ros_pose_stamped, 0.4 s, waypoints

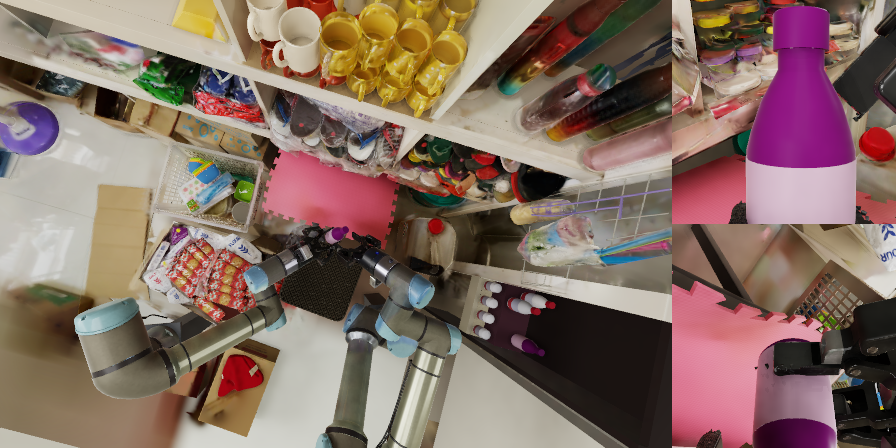R 368 -294 688, 49 56 -67, -37 83 42, 74. L 385 -260 629, 38 -82 -42, -91 -41 -2, 46. Camera 372 -226 1601, 6 -5 -100, -8 -100 4
right_pose: {position: {x: 0.3676, y: -0.2938, z: 0.6884}, orientation: {x: -0.113, y: 0.907, z: 0.271, w: 0.303}}
right_gripper: {position: 0.0738}
left_pose: {position: {x: 0.3854, y: -0.2595, z: 0.6295}, orientation: {x: 0.705, y: -0.463, z: 0.454, w: 0.286}}
left_gripper: {position: 0.0465}

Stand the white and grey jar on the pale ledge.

right_pose: {position: {x: 0.3676, y: -0.2937, z: 0.6885}, orientation: {x: -0.114, y: 0.906, z: 0.271, w: 0.304}}
right_gripper: {position: 0.0739}
left_pose: {position: {x: 0.3712, y: -0.2740, z: 0.6489}, orientation: {x: 0.704, y: -0.461, z: 0.456, w: 0.289}}
left_gripper: {position: 0.0063}
